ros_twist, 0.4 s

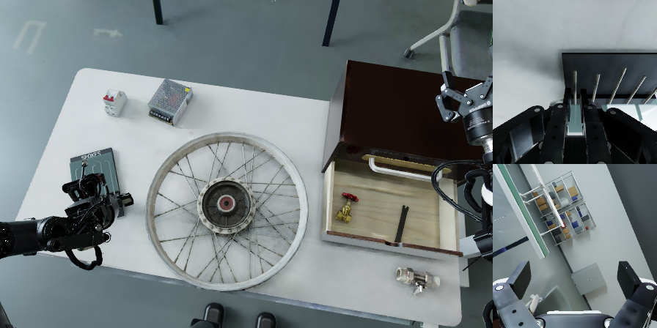R 662 -350 401, 97 25 9, 3 -43 90, 87. L 350 401 26, 46 24 -86, -46 89 0, 14. Camera 155 -5 950, 36 7 -93, 18 -98 0

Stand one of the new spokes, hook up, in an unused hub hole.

right_twist: {linear: {x: 0.000, y: 0.000, z: 0.000}, angular: {x: 0.00, y: 0.00, z: 0.00}}
right_gripper: {position: 0.087}
left_twist: {linear: {x: -0.001, y: 0.001, z: -0.013}, angular: {x: -0.01, y: 0.00, z: 0.01}}
left_gripper: {position: 0.013}
